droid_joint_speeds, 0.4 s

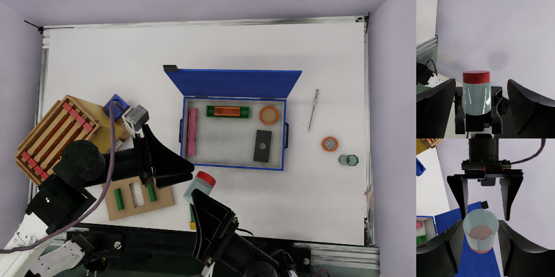R joints 36 42 48 -1 -23 -66, 231 -101 371, 53 85 7, 30 -26 92, 44. L joints -38 95 94 -22 37 -90, 291 -78 365, 23 -92 -33, 32 -24 91, 68. Camera 327 -194 896, 5 13 -99, 4 -99 -13

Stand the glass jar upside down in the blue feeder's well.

[0.00, 0.00, 0.00, 0.00, 0.00, 0.00, 1.00, 0.00, -0.01, -0.03, 0.04, -0.01, -0.02, 0.33]
